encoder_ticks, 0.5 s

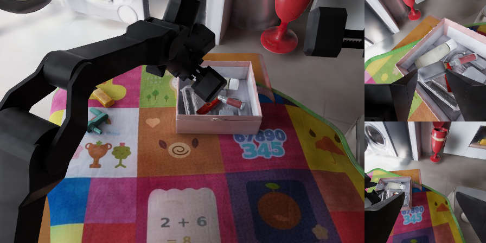R joints -10 70 75 -43 -1 -1, 351 -290 303, 78 -12 -61, -15 -99 0, 86. L joints -29 128 106 -26 5 22, 509 -67 107, 53 -39 -75, -74 -65 -19, 43. Camera -18 -5 572, 63 -3 -78, -5 -100 0
1938,2842,2907,1554,2039,2039,86,1719,3509,3251,1748,2101,2297,43

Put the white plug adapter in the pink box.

1938,2842,2907,1554,2039,2039,86,1720,3526,3201,1814,2101,2297,0
